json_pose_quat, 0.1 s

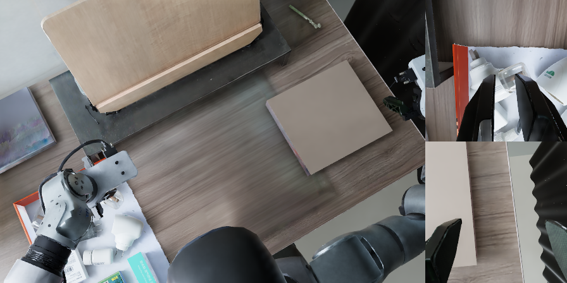R 199 -477 85, 53 -5 -85, -11 -99 -1, 75. L 303 121 91, 9 -27 -96, -100 -5 -8, 16. Camera 90 13 975, 22 -11 -97, -46 -89 0
{"right": {"position": [0.199, -0.477, 0.085], "rotation": [0.011, 0.959, -0.055, 0.276], "gripper": 0.075}, "left": {"position": [0.303, 0.121, 0.091], "rotation": [0.067, 0.712, -0.687, 0.130], "gripper": 0.016}}

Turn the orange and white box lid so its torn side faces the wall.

{"right": {"gripper": 0.076}, "left": {"position": [0.311, 0.140, 0.091], "rotation": [0.049, 0.713, -0.689, 0.123], "gripper": 0.017}}
